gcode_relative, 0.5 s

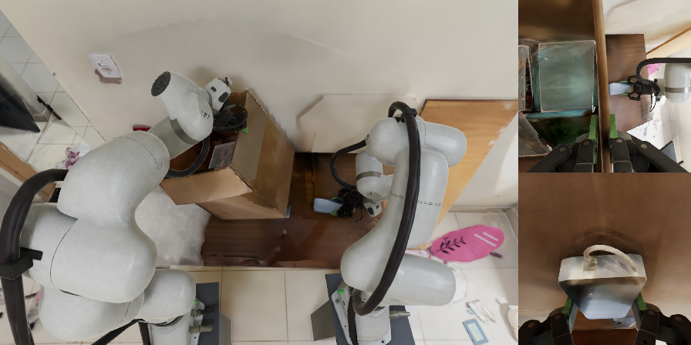R 399 -329 13, 12 56 -82, -98 21 0, 63. L 492 46 496, 20 -52 -83, -20 -85 48, 15. Camera -136 18 1304, 50 -2 -87, -7 -100 -2

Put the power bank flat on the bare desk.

T1 G91 G1 X0.2 Y-0.1 Z1.3 A0.2 B-0.4 C0.1 S87.3
T2 G91 G1 X0.0 Y0.0 Z0.0 A0.0 B0.0 C0.0 S0.2
